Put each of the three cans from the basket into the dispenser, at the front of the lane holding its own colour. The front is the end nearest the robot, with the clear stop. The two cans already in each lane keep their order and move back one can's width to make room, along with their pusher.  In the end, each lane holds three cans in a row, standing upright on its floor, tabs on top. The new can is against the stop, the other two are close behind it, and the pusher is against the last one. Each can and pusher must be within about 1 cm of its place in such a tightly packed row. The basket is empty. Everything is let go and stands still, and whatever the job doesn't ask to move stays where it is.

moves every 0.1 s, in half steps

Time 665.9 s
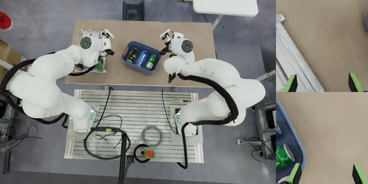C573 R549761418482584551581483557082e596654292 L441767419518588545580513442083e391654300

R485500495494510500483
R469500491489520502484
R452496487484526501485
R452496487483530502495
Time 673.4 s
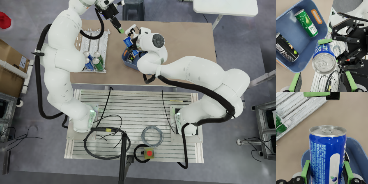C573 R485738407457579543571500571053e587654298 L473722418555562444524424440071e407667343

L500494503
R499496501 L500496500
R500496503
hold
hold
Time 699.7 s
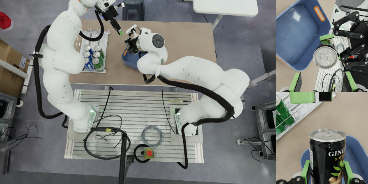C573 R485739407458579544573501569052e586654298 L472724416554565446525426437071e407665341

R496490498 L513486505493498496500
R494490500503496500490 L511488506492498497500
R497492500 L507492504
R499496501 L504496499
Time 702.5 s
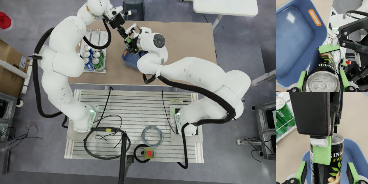C573 R485736407456578545571499571065e587654296 L483731408556561444524424440053e408664337

R523468475
R521474475 L476508484506504503490
R510492485 L451518469511508506490
R503508497 L454516469511506506490
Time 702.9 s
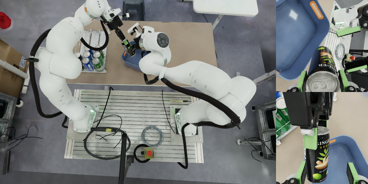C573 R488730403456578544570500571065e591654290 L477733405552565445524427436053e405661333

R503502497 L457516469510504505490
R504496493 L454524466512508507490
R506496492 L442528459514508509490
R504500493 L460514469511504506490
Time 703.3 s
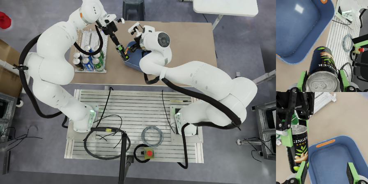C573 R489728403456578544570500571065e591654288 L467737398547572449524434429053e399657324

R504500493 L463512469511506506490
R507498493497502497500 L457516460512510507490
R509494492 L445516450517510509490
R506498495 L461510465513504505490
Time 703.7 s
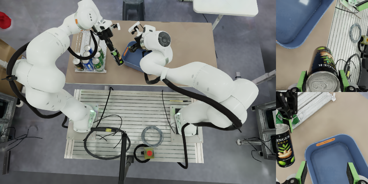C573 R490727402457579544571500570065e592654287 L458739390540579453522442422053e391655314

R506498500 L464508465511506506490
R508498506497502497500 L459510459514510509490
R510494507 L448508447518510510490
R507496504 L463502461514504506490
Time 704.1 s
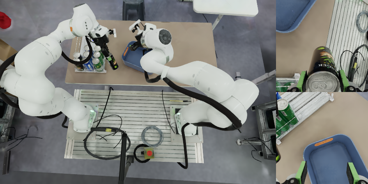C573 R491725403457579544572500570065e592654287 L450740381534585459520451415053e383655302

R506498503497502497500 L463506466512506507490
R507496504496502496500 L456508465515510510490
R510492507496502496500 L445504450518510510490
R507496504 L457500463514506506490
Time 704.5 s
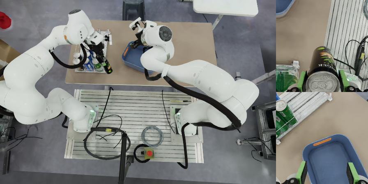C573 R492723405459580543572500569065e592654287 L441740373526590466517461410053e375657289

R507500504497502497500 L457504472514508509490
R505498506496502496500 L451508474515510510490
R508494509496502496500 L438504463519510512490
R505496506 L454502472514506506490
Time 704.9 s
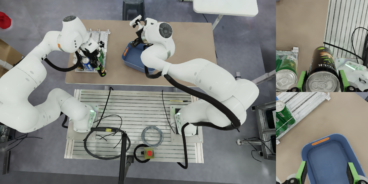C573 R494721406460582542573500568065e592654287 L431741367519595475514472405053e368662277

R505500506497502497500 L452506482512508507490
R505498506 L442510488514510509490
R508494509496502496500 L426510482518510510490
R505500506 L450506481514506506490
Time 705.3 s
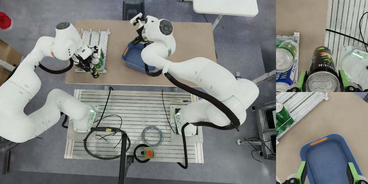C573 R495719407462583541574500568065e592654288 L419743364512598484509482402053e364668266

R504500504 L452512493511506506490
R504500504499502496500 L442516505511508509490
R507498504 L425518505514508509490
R504500504 L448510500513506505490
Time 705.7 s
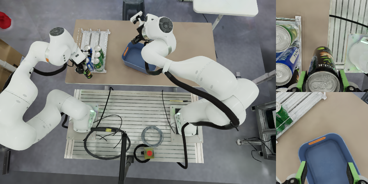C573 R496717408463583541574500567065e591654288 L407745363507599491505491401053e362674257

R504502504499502499500 L452514504511506506490
R504502504 L446518512511506506490
R504500504497502497500 L437520515511506506490
R503502503 L449514510508506503490
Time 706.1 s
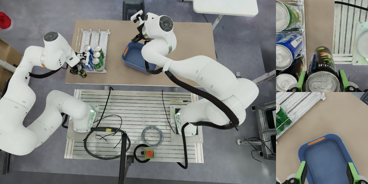C573 R496716409464584541575500566065e591654288 L396748365503600498501498400053e362679252

R501504501 L474506505504502504490
R503504500 L480506508504502502490
R503504500 L477508508506502503490
R504504502 L471510508506502503490
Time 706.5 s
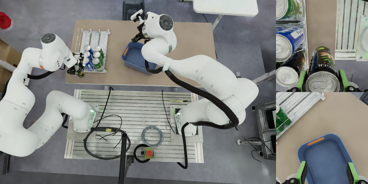C573 R496716410464584541575500566065e591654289 L392750366502600500499500400053e362680250

R504504502497502497500 L479506506
R503504500 L484504507503502503490
L484504507
R501506501 L483506508504502502490
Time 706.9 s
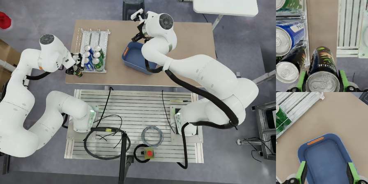C573 R497716410465584541575500566065e591654289 L389751367501600502498502400053e363681249

R501506501 L481504506
L484504504
L491502503
L497500503
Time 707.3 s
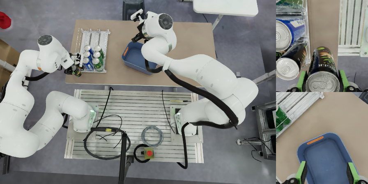C573 R497716410465585540576500566065e591654289 L387752368501600503498503400053e363681248

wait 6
L504500516507502502490
L510502531513502502490
L507504537514500500490
L502504534511498500490
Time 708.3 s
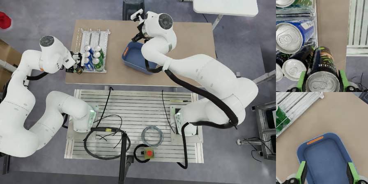C573 R497716410465585540576500565065e591654289 L388752373500599510497510401053e363681249

L497498541513500499490
L494500541513500499490
L494500541514500498490
L496498539516500499490
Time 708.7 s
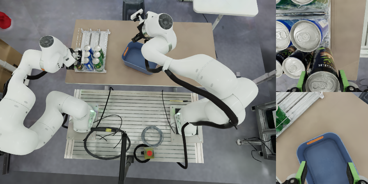C573 R497716410465585540576500565065e591654289 L387752380500598519497519402053e363679251

L496510525510500499490
L497520511
L497528506
L497526503
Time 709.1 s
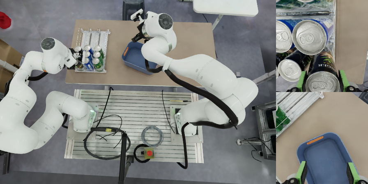C573 R497716410465585540576500565065e591654289 L387756382501598521497521402053e363678252

L497526506499498501490
L496526507496498501490e491482525
L497528508490500501490e489470544
L500528508486500500490
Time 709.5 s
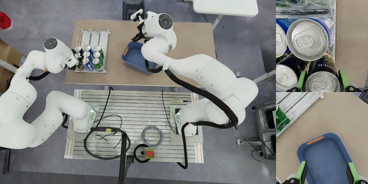C573 R497716410465585540576500565065e591654289 L387761383500599517497517401053e363674256

L500518506489500500514
L500510500496500498507
L500502497500500497507
hold
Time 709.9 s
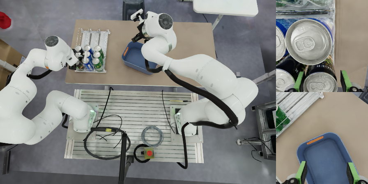C573 R497716410465585540576500565065e591654289 L387763384500599514497514401059e363672260

L499478501
L500458503
L501434501500500500511
L503430497500500500511
